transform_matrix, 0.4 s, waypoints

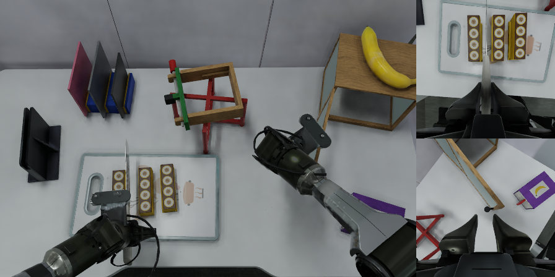R 336 -177 152, 27 -36 -89, -81 -58 -1, 29. L 179 202 98, 22 3 -97, 9 -100 -1, 18. Camera 5 4 999, 41 2 -91, 2 -100 -2
right matrix: 0.514 -0.813 0.273 0.336 -0.728 -0.582 -0.362 -0.177 0.453 -0.013 -0.891 0.152; gripper: 0.029
left matrix: 0.970 0.092 0.224 0.179 0.089 -0.996 0.026 0.202 0.225 -0.005 -0.974 0.098; gripper: 0.018

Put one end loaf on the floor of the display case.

right matrix: 0.739 -0.576 0.350 0.358 -0.622 -0.782 0.027 -0.116 0.258 -0.237 -0.937 0.144; gripper: 0.030
left matrix: 0.971 0.139 0.194 0.258 0.123 -0.988 0.094 0.333 0.204 -0.068 -0.977 0.162; gripper: 0.000
